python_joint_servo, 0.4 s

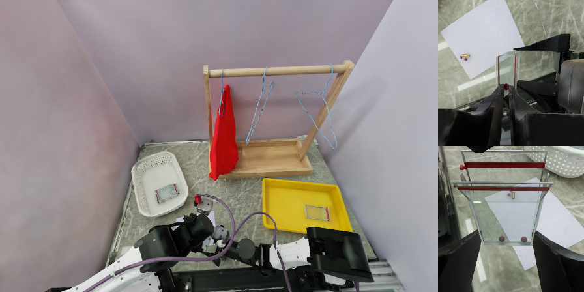R joints 77 103 35 57 8 2, 126 136 103, 36 91 -20, 93 -37 0, 66. L joints -62 55 61 -69 -22 -34, 128 158 211, 53 -21 -82, -37 -93 0, 6. Camera -53 73 893, 66 -1 -75, -5 -100 -3
right.servo_j([1.340, 1.805, 0.610, 0.998, 0.148, 0.033])
right.gripper.move(0.066)
left.servo_j([-1.078, 0.954, 1.068, -1.198, -0.375, -0.601])
left.gripper.move(0.006)

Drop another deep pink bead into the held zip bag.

right.gripper.move(0.054)
left.servo_j([-1.080, 0.965, 1.093, -1.217, -0.380, -0.603])
left.gripper.move(0.025)
